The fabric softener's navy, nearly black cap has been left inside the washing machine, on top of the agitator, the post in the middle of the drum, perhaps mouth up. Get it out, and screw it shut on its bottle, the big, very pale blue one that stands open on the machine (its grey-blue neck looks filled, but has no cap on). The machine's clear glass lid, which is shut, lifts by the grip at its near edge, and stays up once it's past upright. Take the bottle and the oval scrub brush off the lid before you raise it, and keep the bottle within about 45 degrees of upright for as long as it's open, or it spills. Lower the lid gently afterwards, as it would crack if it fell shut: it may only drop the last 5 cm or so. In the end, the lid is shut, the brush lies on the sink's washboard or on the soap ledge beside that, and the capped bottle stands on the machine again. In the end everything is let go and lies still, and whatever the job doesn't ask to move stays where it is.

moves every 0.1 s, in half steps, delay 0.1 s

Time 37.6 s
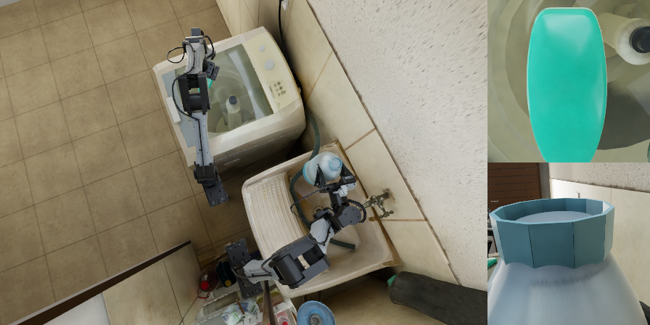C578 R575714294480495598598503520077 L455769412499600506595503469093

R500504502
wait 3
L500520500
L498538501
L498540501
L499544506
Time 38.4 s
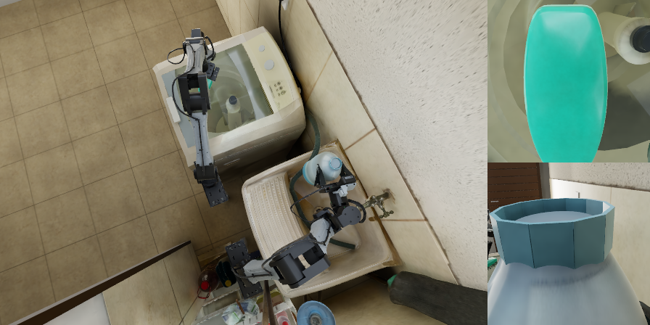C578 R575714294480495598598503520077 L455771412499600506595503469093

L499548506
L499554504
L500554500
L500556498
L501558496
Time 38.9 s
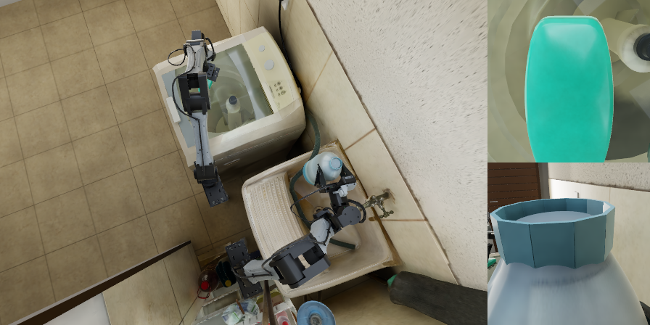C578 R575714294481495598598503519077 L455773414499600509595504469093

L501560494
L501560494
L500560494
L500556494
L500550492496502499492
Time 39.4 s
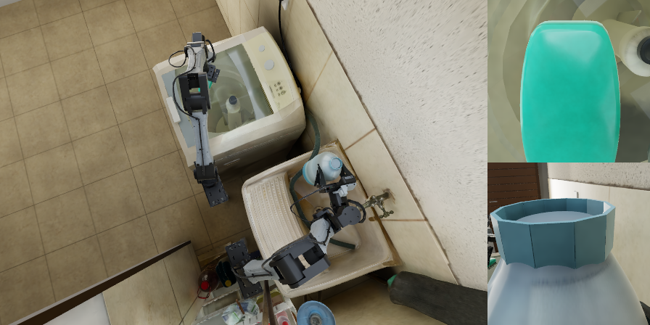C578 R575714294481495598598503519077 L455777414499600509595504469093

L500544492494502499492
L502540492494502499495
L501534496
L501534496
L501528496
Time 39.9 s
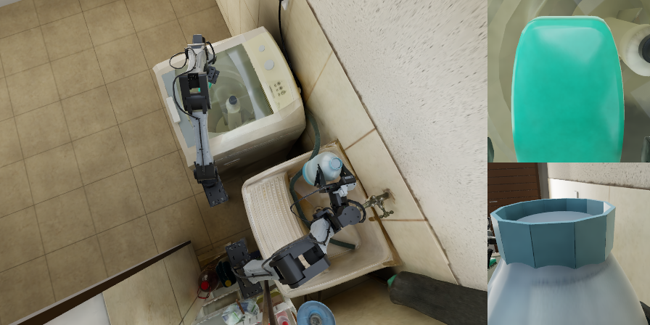C578 R575715294481495598598504519077 L455780413499600508595503468085

L500516500498502500463
L499502504502500500463
L500496506504500501480
L501496504502500500491
L502496500500500500492
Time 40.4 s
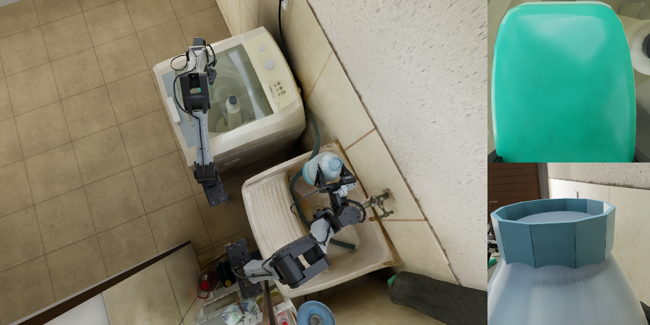C578 R575715294481495598598504519077 L455783413499600507595503468057

L500496500500500500492
hold
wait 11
L500452500
L500406498
L512386476500502498490
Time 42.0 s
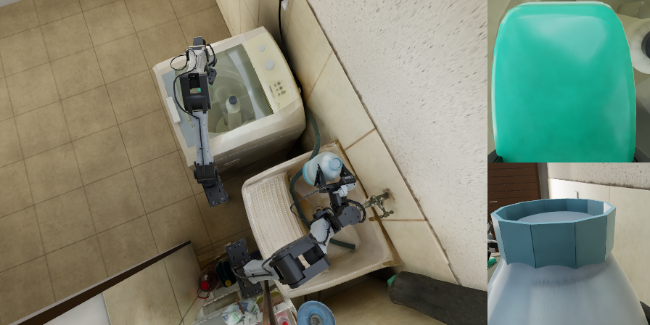C578 R575715294481495598598504519077 L455782413499600506595503468057

L521376456502506499490
L532400432500508498490
L541438420499510498490
L549474413495512497490
L538494439497510495490
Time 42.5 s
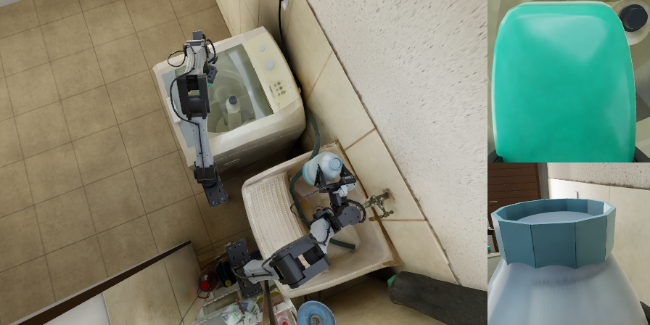C578 R575715294481495598598504519077 L458765402499600504594502465057

L536490449501510494490
L537482452507510496490
L543478435505512495490
L539476452507512496490
L540478455508512494490
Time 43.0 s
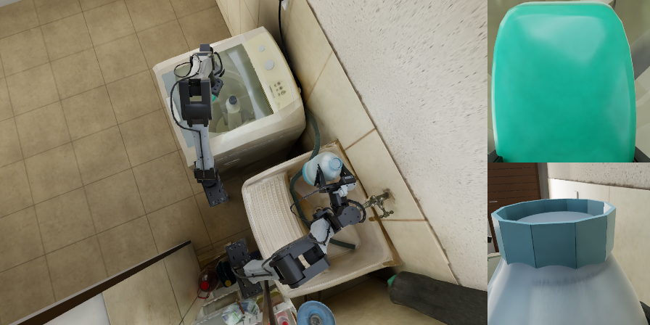C578 R575715294481495598598504519077 L465765387500600499591499459057

L538484448506512493490
L543488426501514494490
L538488446501512494490
L540488448503514495490
L539490442504516493490
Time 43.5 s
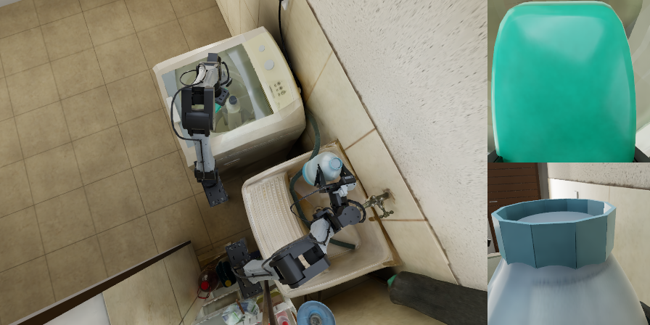C578 R575715294481495598598504519077 L472763376502600498587498451057

L543494420500518494490
L536492439500514494490
L537492443501516494490
L537496437501518494490
L541500418498522493490
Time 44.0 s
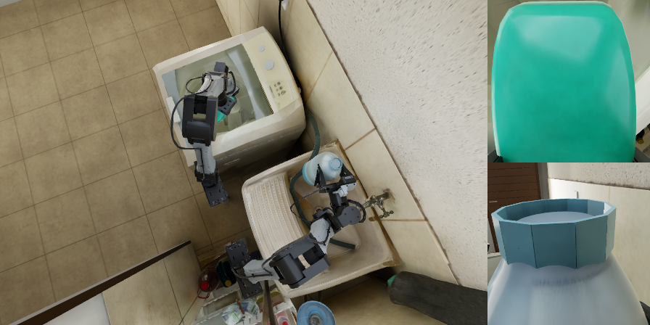C578 R575715294481495598598504519077 L478762364503600498582496443057

L537498435500518494490
L537498437498520493490
L536502433497522495490
L542504416497526495490
L533502436497520495490
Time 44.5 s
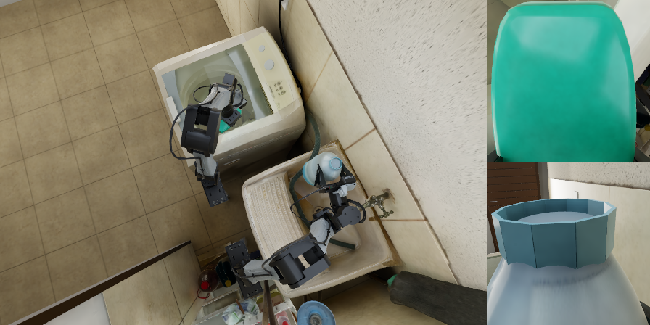C578 R575715294481495598598504519077 L484762351503600495573495432057

L531502436497520495490
L534504432497524495490
L532508423495526495490
L538508417493534496490
L536510416493536496490
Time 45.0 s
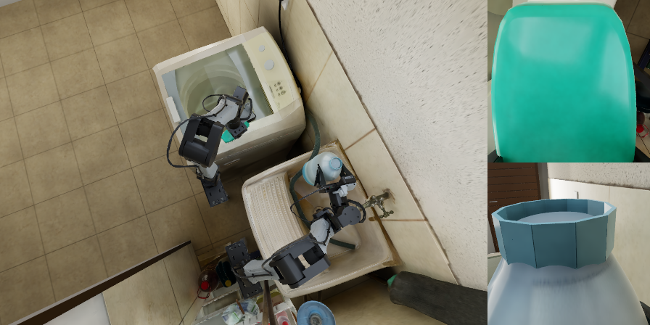C578 R575715294481495598598504519077 L491762338503600493560493421057

L528510429495530497490
L527512424493532496490
L532512423495534497490
L525512434495528497490
L526512428493532496490
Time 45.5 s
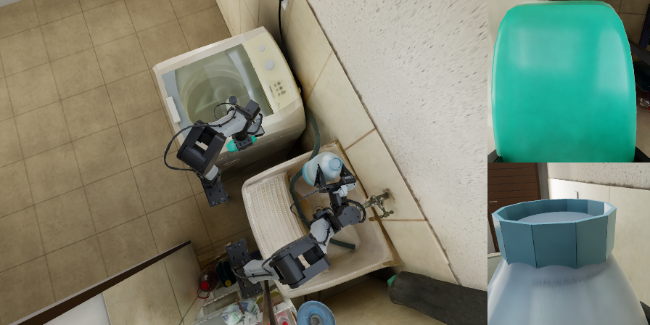C578 R575715294481495598598504519077 L498764325500600490540491409057

L527514426493534496490
L522512439495528497490
L523514434494530499490
L523514432494532499490
L528518421494542499490
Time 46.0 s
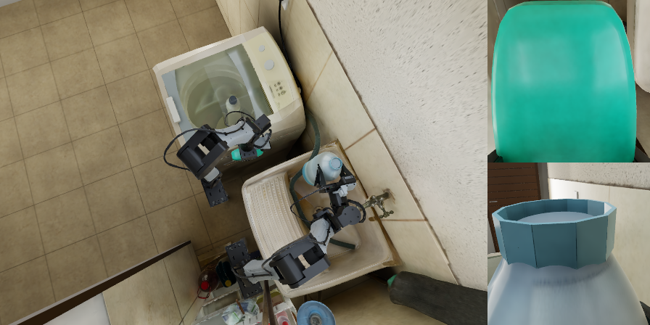C578 R575715294481495598598504519077 L503765314498599488519489402057

L526520414492544500490
L525522416491542502490
L524526415491542504490
L524530413490542506490
L528528414491540504490
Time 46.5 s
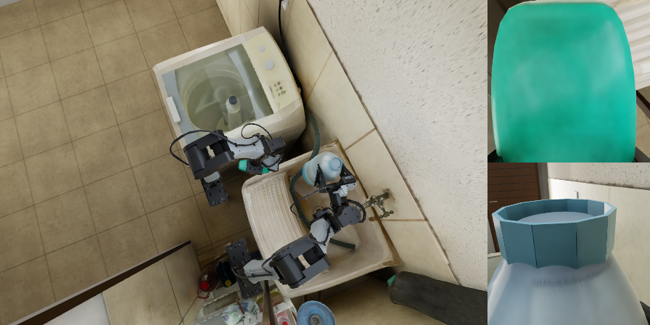C578 R575715294481495598598504519077 L510768299493599488485487402057

L522518439491526502490
L527516441492524500490
L531518436494526500490
L526518437493524502490
L526520430493526504490
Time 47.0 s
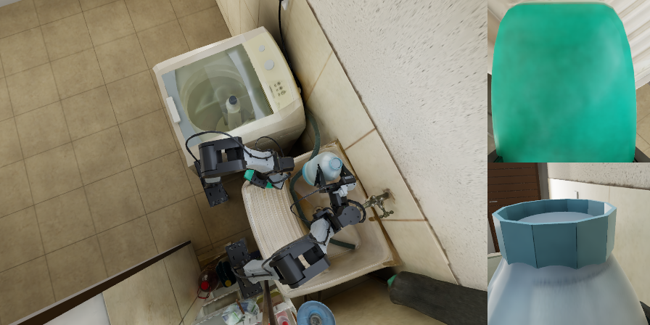C578 R575715294481495598598504519077 L516772286488599488461484409057

L526522428493526504490
L523522436495522505490
L520532431493522504490
L519542435493520504490
L513538450495514505490
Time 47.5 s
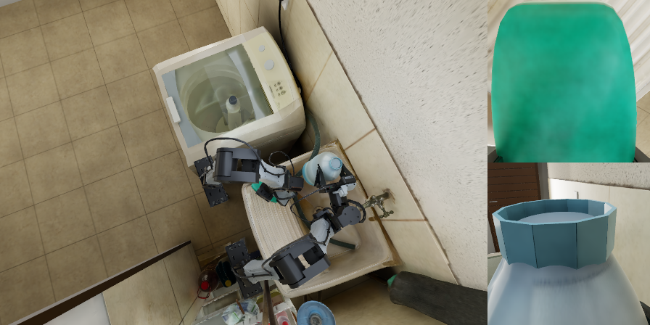C578 R575715294481495598598504519077 L523776273485598490444483419057

L507548456495508505490
L504552468
L501558471
L498542477
L501534480
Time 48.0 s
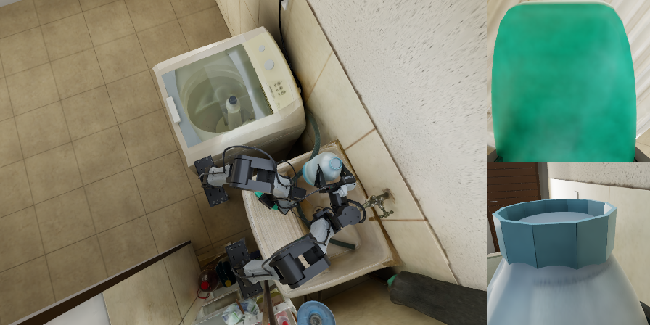C578 R575715294481495598598504519077 L525786267482598490439481423057

L502532482494496499490
L498536485
L491534485
L489526487497498505490
L488524489497498505490
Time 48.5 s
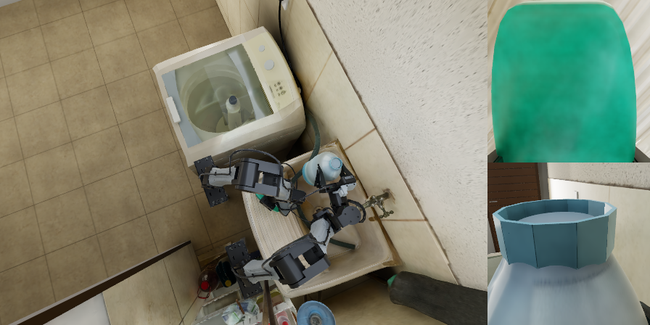C578 R575715294481495598598504519077 L527791265484598490439482423057

L488524491497498505490
L487524493497496503490
L485526492497496505490
L485520492497496505490
L483514494497498505490
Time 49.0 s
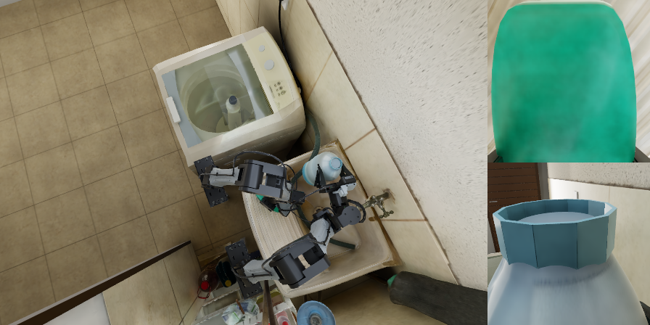C578 R575715294481495598598504519077 L527794265484598490439482423057

L483508494497498505490
L484506492497498505490
L483506494497498505490
L483506494497498505490
L483506496497498505490
L482506498
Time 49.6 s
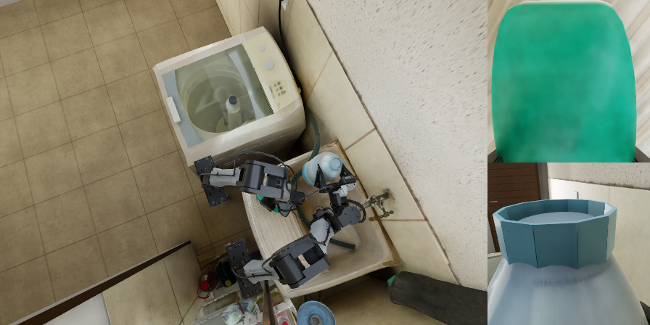C578 R575715294481495598598504519077 L527795264484598489439481423057

L484506498
L490504499
L496502501
hold
hold
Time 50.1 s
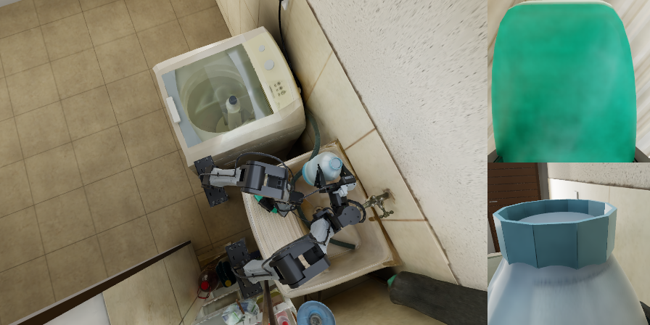C578 R575715294481495598598504519077 L525796264481598488440479423057

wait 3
L502498500500500498522
L502498500500500498522
L502498500500500500516
hold
L504498501
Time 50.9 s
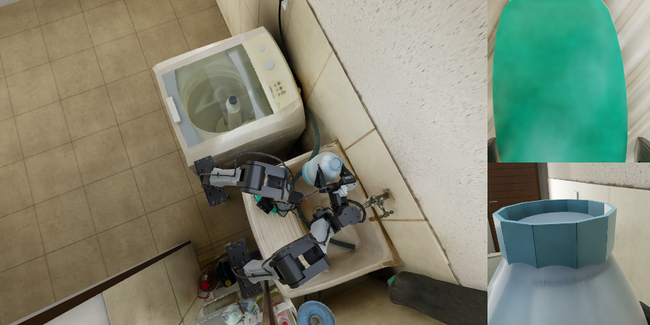C578 R575715294481495598598504519076 L525796264481597488440479423077

L504498499
L505450503
L506404508
L505380522496492499500
L503378536494484500500
L482414562487472509500
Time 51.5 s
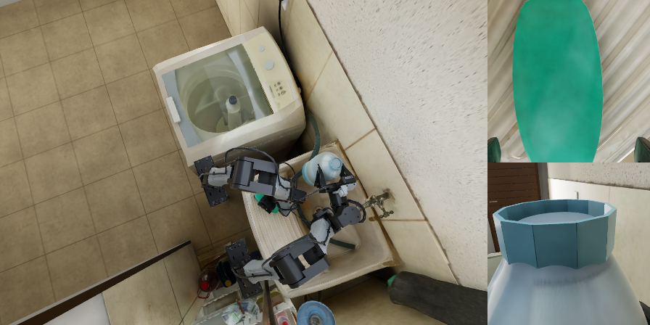C578 R575715294481495598598504519076 L526784265484598486442480421077

L465444574483466516500
L466468551486478515500
L464472545484478513460
L464468545481476510460
L462464559478464507470
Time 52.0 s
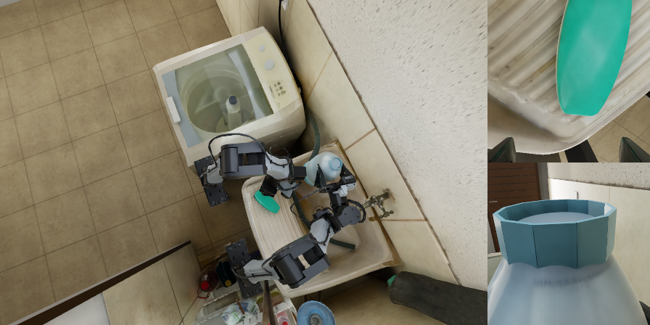C578 R575715294481495598598504519076 L524775278482595475462470413049

L462462569476458504491
L460464560477460502495
L458466553475462500500
L458468551476462498500
L459468549478462498500
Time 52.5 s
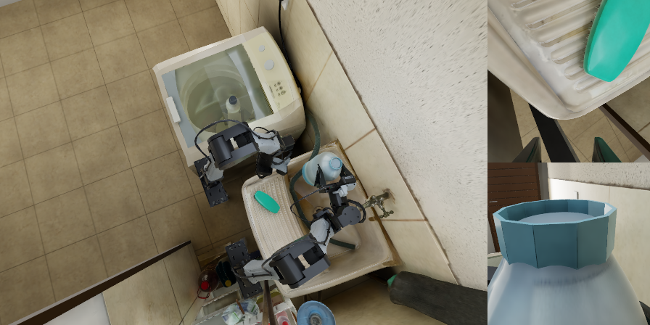C578 R575715294481495598598504519076 L518770294491591459492459409031

L457468547478462497500
L458470543479462495500
L456470543479460493500
L457472541480460491500
L457472539480460489500
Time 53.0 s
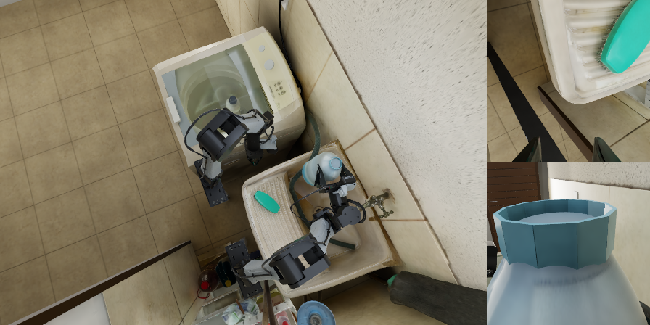C578 R575715294481495598598504519076 L510766307508586450520449416031

L459472539482460489500
L460474537483460487500
L459474539483460485500
L459476539485460484500
L461478542485460484500
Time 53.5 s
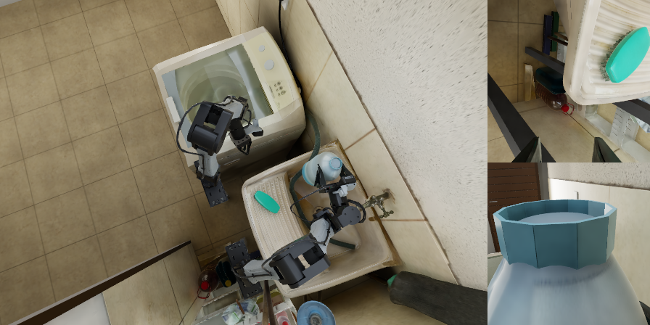C578 R575715294481495598598504519076 L501763318530580449542441431031

L461480542485460484500
L461482542485458484500
L459482541488458482500
L457482541488458481500
L454484542489458479500
